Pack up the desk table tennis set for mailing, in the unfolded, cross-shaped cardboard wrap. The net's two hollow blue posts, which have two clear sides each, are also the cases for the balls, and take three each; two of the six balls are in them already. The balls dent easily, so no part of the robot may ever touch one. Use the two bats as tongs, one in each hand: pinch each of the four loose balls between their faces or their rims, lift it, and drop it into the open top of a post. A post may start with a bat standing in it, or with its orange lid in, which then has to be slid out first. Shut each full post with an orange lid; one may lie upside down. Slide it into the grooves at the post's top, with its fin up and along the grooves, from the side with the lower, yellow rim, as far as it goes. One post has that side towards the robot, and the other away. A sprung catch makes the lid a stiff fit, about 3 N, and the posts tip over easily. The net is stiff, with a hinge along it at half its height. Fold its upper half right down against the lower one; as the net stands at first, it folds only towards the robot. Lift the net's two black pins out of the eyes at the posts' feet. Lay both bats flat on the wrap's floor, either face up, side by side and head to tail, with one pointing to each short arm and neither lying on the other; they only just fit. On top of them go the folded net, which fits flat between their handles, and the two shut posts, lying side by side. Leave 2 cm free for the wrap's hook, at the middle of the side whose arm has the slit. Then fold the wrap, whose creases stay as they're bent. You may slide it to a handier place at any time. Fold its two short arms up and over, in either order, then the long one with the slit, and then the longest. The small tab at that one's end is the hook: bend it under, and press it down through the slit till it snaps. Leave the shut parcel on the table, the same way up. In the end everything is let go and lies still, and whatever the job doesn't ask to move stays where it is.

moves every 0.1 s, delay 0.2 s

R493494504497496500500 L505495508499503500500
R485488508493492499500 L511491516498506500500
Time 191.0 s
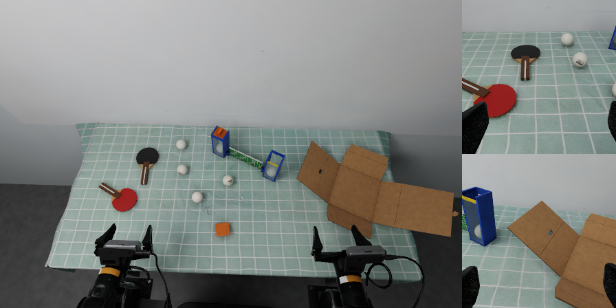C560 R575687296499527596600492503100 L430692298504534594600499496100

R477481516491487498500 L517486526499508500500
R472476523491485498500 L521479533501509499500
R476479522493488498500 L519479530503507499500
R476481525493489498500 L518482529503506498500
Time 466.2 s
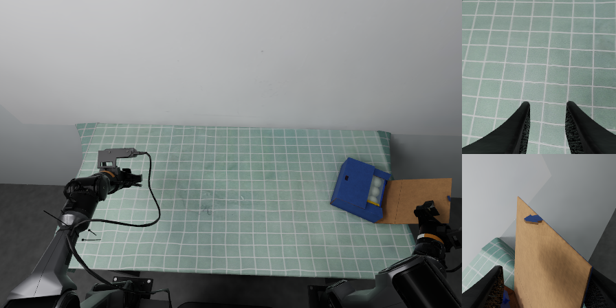C560 R651686309558535573558545432060 L419684336490581558599505509029

R456485518489485482500
R456488518489487481500
R470491512493492487500
R471494512493494488500
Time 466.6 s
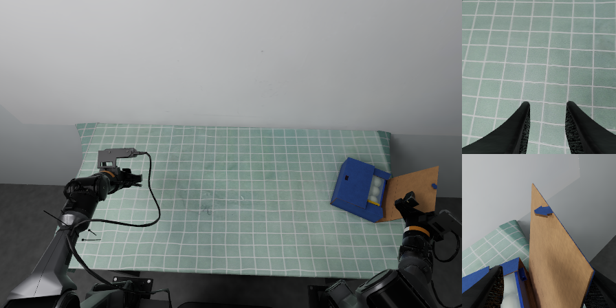C560 R638682315551536578576523439060 L419684336490581558599505509029

R467495515493494487500
R471495512494495489500
R470497512497498493500
R466499515499499496500
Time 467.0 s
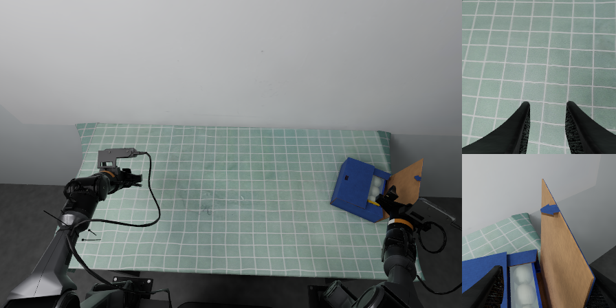C560 R628681320549537579583506445060 L419684336490581558599505509029

R472499513
R473503512
R469507514
R473507512
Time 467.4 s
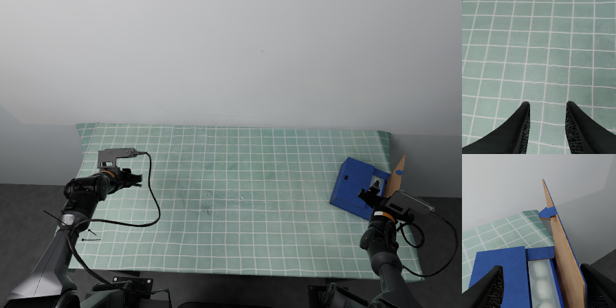C560 R618682324550536579584500446060 L419684336490581558599505509029

R474513511
R471520513
R475518511
R479521509
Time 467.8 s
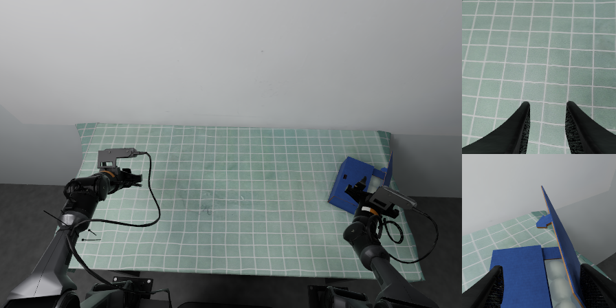C560 R610684329551535579584500446060 L419684336490581558599505509029

R481522508500499502500
R481523507500499503500
R484520505500500504500
R487518503500500503500
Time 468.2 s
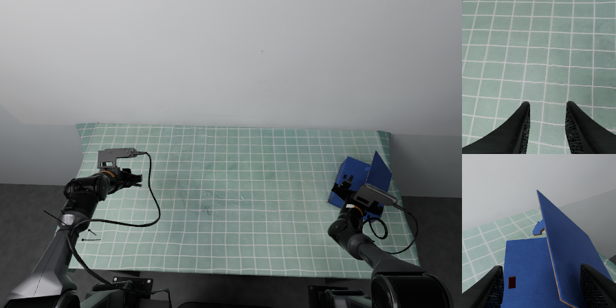C560 R604690332551534579585498447060 L419684336490581558599505509029

R489516503500500503500
R491515502500499503500
R491514501499499503500
R492513501499499503500
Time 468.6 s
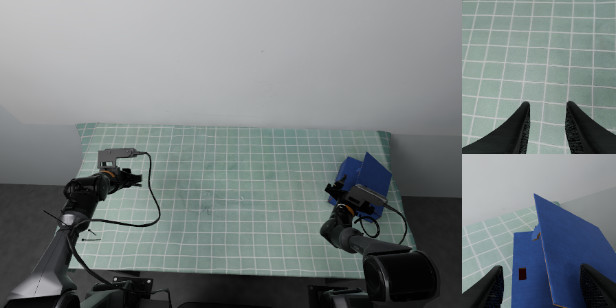C560 R601694334551534579584498446060 L419684336490581558599505509029

R492513501499499503500
R492513501499499503500
R492512500499499503500
R493509500499499503500
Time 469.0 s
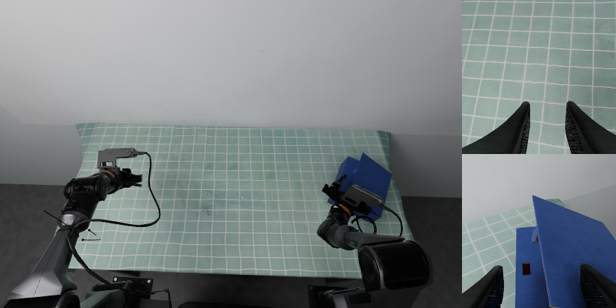C560 R600697334551534579584499446060 L419684336490581558599505509029

R494507500499499503500
R495506499499499503500
R495506499499499503500
R495506499499499503500
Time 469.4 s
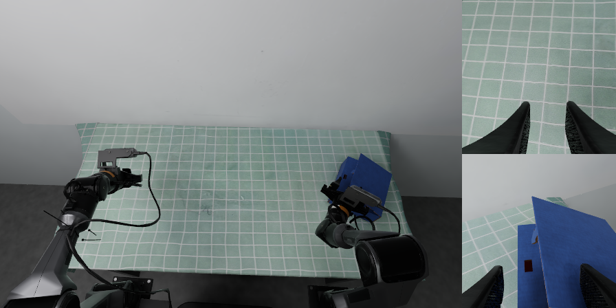C560 R600698335551534579584499446060 L419684336490581558599505509029

R496505499
R497504500
R498503500
R498503500
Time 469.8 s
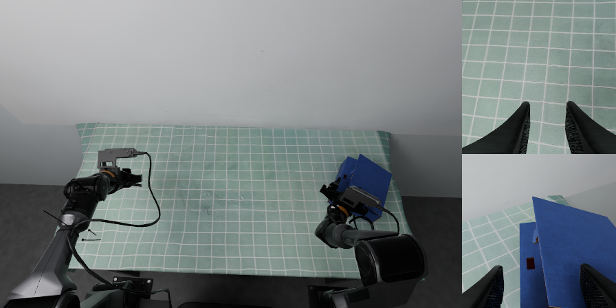C560 R599699334550534579584500446060 L419684336490581558599505509029

R499502500
hold
hold
hold
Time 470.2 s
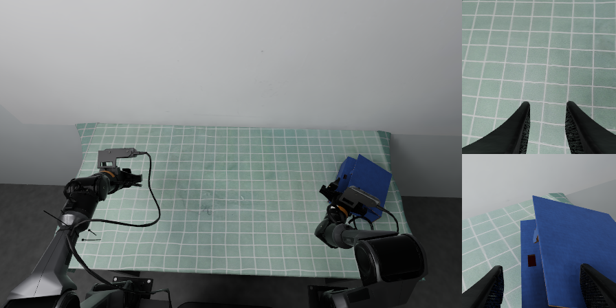C560 R599700334550535579585501447060 L419684336490581558599505509029

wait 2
R496504502497501502500
R492508503493501504500
R493511504494501503500
R495510504497501502500
R497510503
R498510503
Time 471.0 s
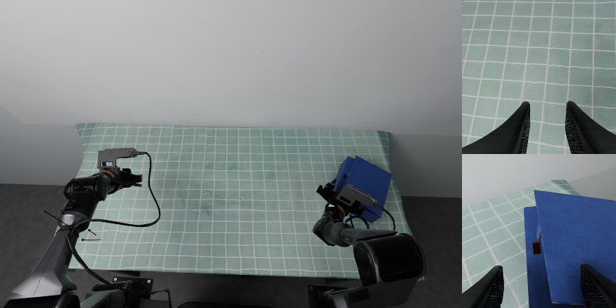C560 R596703335549542577584500446060 L419684336490581558599505509029

R500504504
R500503504
R500502503
R500503503
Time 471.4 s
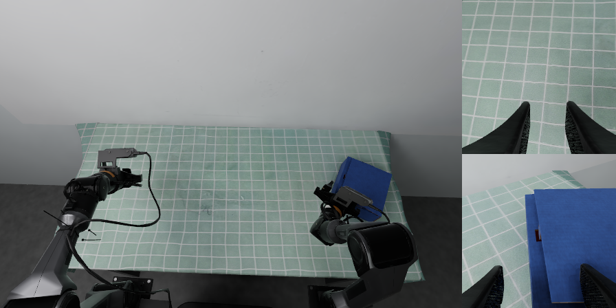C560 R596708335548544576584500446060 L419684336490581558599505509029

R500504503
R500506503
R499508502
R499507501
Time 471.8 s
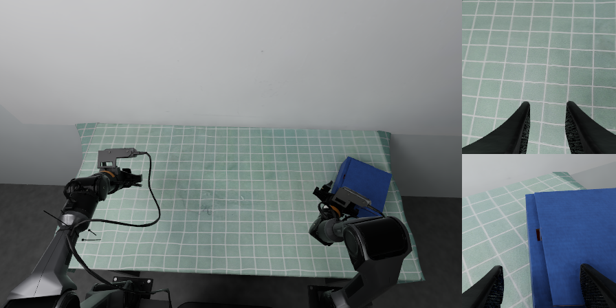C560 R596709335549542576584500446060 L419684336490581558599505509029

R499503501
R499503500
R499504500
R499504500
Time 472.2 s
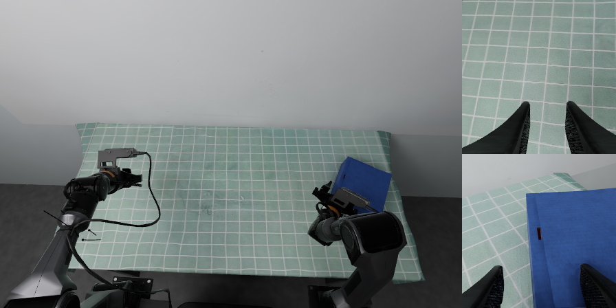C560 R596710336549541577584500446060 L419684336490581558599505509029

R499503500
R499503500
R499503500
R499503500
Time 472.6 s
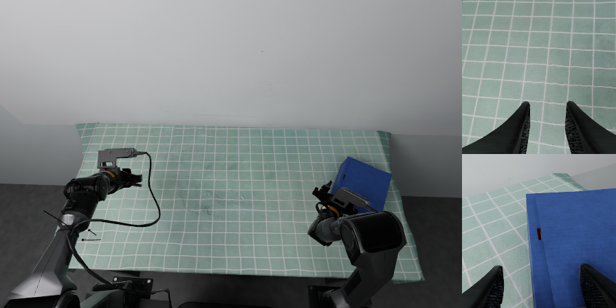C560 R596710336549541577584500446060 L419684336490581558599505509029

R499490500
R499477500
R497463496
R496452492
R494452486503501497500
R492457481503502497500
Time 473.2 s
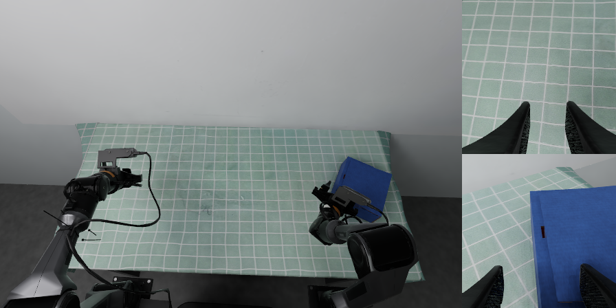C560 R593706334547546576585501447060 L419684336490581558599505509029

R497470486503502497500
R502481491502502497500
R506488496502502497500
R506489498503502498500
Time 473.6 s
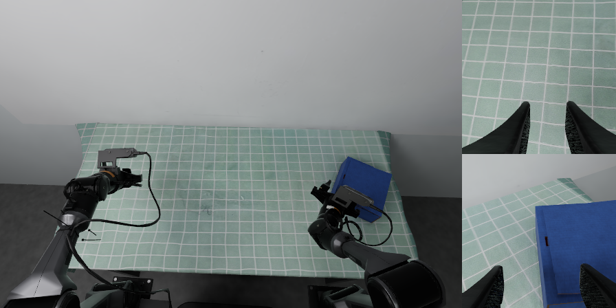C560 R589696330547545576585501447060 L419684336490581558599505509029

R506489499503502498500
R506488499503502498500
R505490499503501498500
R504492499503501498500
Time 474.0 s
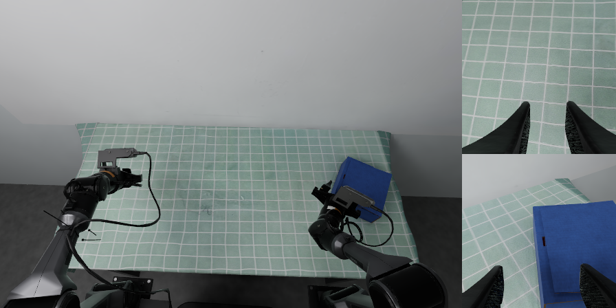C560 R590696330547545576585501447060 L419684336490581558599505509029

R503495500
R502497500
hold
hold
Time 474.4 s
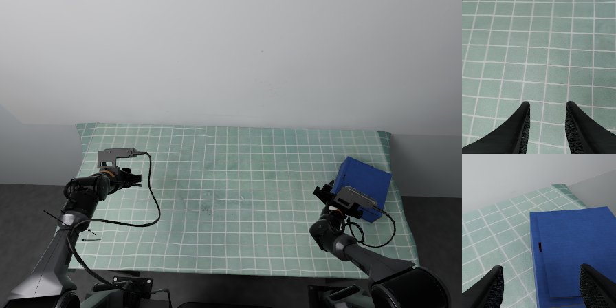C560 R591694329549543576584501446060 L419684336490581558599505509029

hold
hold
hold
hold
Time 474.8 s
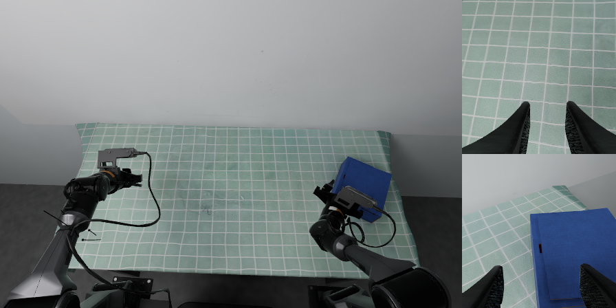C560 R591693330549542577584501446060 L419684336490581558599505509029

hold
hold
hold
hold
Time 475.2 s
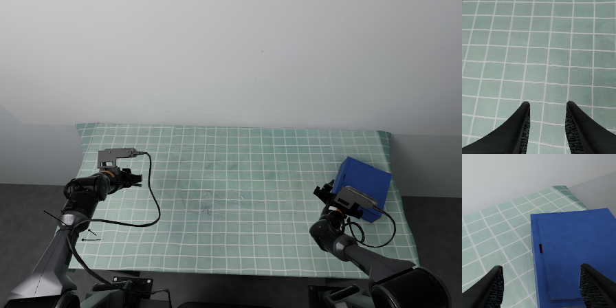C560 R591693330548542577584501446060 L419684336490581558599505509029

hold
hold
hold
hold
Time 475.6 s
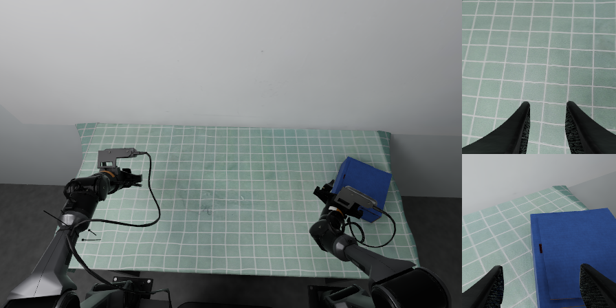C560 R591693330548542577584501446060 L419684336490581558599505509029

done
